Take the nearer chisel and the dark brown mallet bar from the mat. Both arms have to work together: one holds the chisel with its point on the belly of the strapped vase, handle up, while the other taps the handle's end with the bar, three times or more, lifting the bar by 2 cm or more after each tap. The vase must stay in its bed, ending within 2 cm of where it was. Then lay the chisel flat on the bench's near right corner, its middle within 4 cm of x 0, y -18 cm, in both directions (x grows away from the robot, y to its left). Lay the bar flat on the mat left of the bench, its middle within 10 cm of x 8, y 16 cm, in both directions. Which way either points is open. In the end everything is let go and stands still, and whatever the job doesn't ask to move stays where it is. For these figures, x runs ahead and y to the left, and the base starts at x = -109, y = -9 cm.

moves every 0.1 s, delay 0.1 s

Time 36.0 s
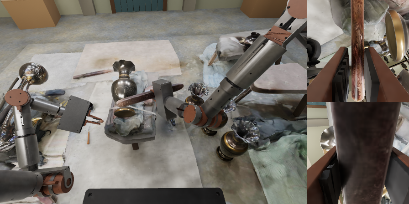C549 R499619368464550579518587454032e571520323 L438642346580559508518462591012e400642279 E500548

R491469520509499503490e506497501 L516461523496489486490
R492471520509500503490 L516462525496489486490e511494509
R491471520509500504490 L516463527497488486490e509496507
R491472519509500504490 L515467528496489486490
R491471522509500504490 L514468533496489485490
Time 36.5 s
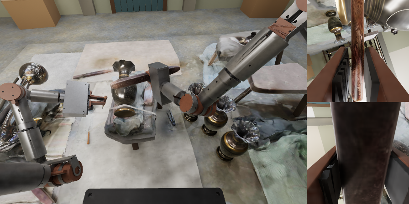C549 R494602380461533586512595470032e572518323 L446621360590537525487469594012e408638285 E500548

R490472523508500504490 L512470537496488486490
R489471526508500503490 L512470538496488486490e505496507
R487470528509499503490 L513469538496489486490e501497505
R486471530509499504490e500509504 L512472537495489487490
R485470535509500504490 L513470538496489486490
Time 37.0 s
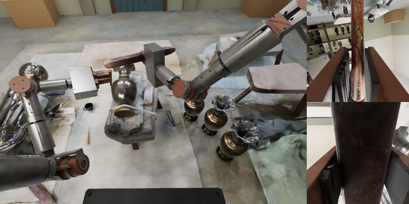C549 R488585394458515590505599486032e572518323 L453605381589515544459484590013e415634289 E500548

R484471536509500504490 L513469538496489485490e511494505
R484471537509500503490 L512469538495488485490e506496504
R491485520504500502490 L507485519498494493490
R497497504 L504497504
hold
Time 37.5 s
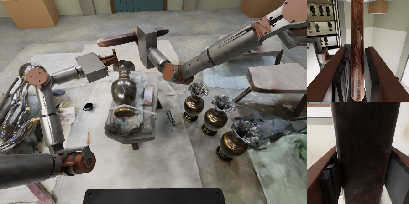C549 R482573410458501591500600498032e570523324 L458592397582501558442500582013e421631292 E500548

hold
hold
hold
R501501500 L500502500
R501502500 L500502500
R501502500 L501503500e480509498
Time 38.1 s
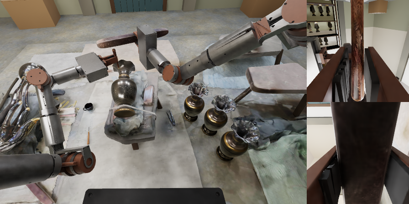C549 R482574409458502591500600498032e570523324 L458592397582500558442500582012e421631292 E500548

R501503500 L501503500e473512498
R501503500 L502506498
R501503500 L501504499
R502503500e505506505 L501503500e480506500
R502503500e506507505 L501503500e474508500
